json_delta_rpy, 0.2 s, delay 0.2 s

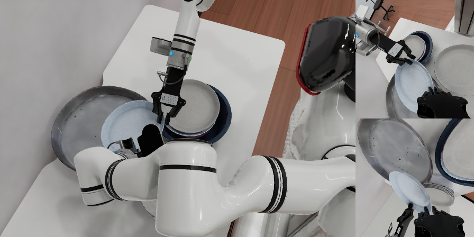R 377 40 232, -2 81 -59, -84 -34 -42, 15. L 412 147 214, 12 -53 -84, -55 67 -51, 6. Camera 183 471 1023, 17 -49 -86, -94 -34 0

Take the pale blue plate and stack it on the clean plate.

{"right": {"position": {"x": -8.7, "y": -14.2, "z": 22.4}, "rotation": {"roll": -0.1, "pitch": -0.1, "yaw": 0.1}, "grip": 0.25}, "left": {"position": {"x": 0.1, "y": 0.0, "z": 0.1}, "grip": 0.00}}
